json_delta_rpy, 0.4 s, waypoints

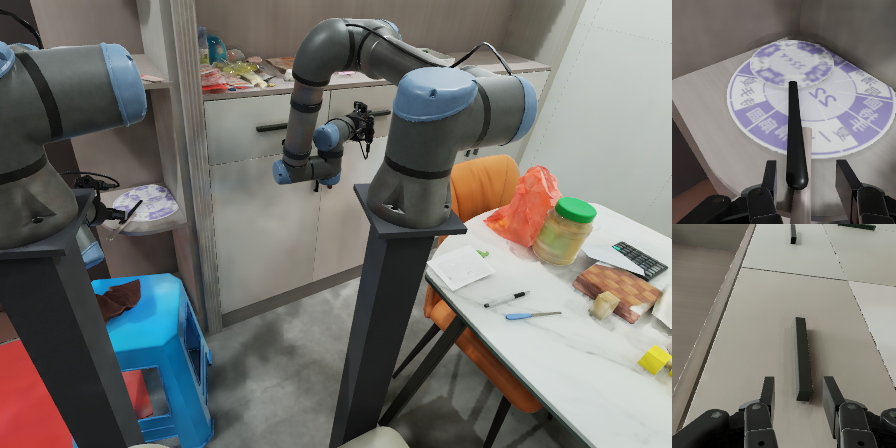R 753 -470 -105, 74 -67 -6, -13 -5 -99, 35. L 582 359 -369, 79 -22 -58, -27 -96 1, 42. Camera -565 -3 394, 78 -24 -57, -22 -97 11

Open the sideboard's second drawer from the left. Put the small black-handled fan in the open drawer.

{"right": {"position": {"x": 54.7, "y": -39.5, "z": -14.9}, "rotation": {"roll": -0.1, "pitch": 0.0, "yaw": -0.1}}, "left": {"position": {"x": 32.3, "y": -7.0, "z": -46.8}, "rotation": {"roll": 0.1, "pitch": -0.1, "yaw": -0.9}}}
